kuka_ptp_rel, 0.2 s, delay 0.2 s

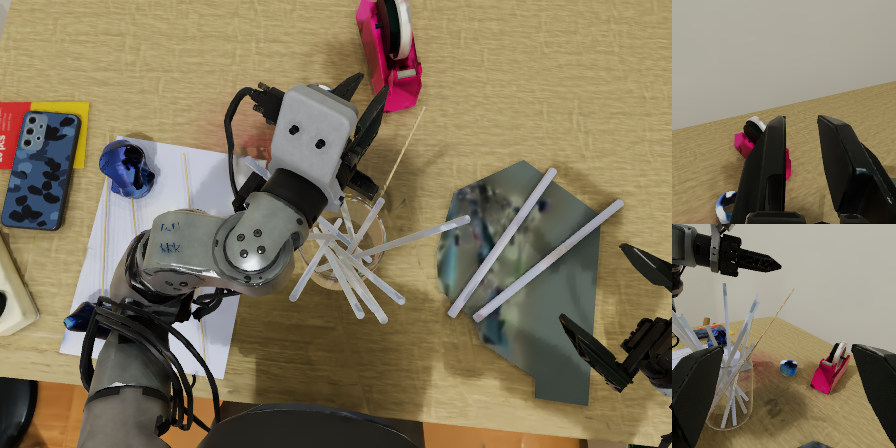R joints 36 -75 -25 -9 87 -34 68, 212 -226 270, 57 81 10, 81 -58 8, 78. L joints -69 26 -13 -29 -89 60 64, 350 -1 309, 90 -42 -12, -42 -91 5, 19. Camera 149 19 701, 20 -1 -98, 12 -99 4

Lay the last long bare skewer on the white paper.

R: GRIP(78.6)
L: PTP_REL {A1 1.01, A2 -0.81, A3 -0.86, A4 -1.82, A5 0.56, A6 -0.40, A7 0.76}
L: GRIP(20.5)
